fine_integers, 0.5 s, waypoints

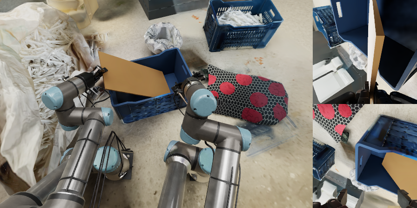R 335 -120 390, 78 6 -62, -37 85 -38, 87. L 398 276 366, 82 -36 -45, -19 58 -79, 8. Camera -159 -7 1038, 48 2 -88, 2 -100 -2
33472,-11981,39003,-6487,21559,-2295,8728,39806,27649,36585,-7307,20493,-9121,751

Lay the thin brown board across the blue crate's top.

32738,-8073,37970,-7721,20326,-2680,8729,40068,26789,38903,-7266,20524,-9037,19
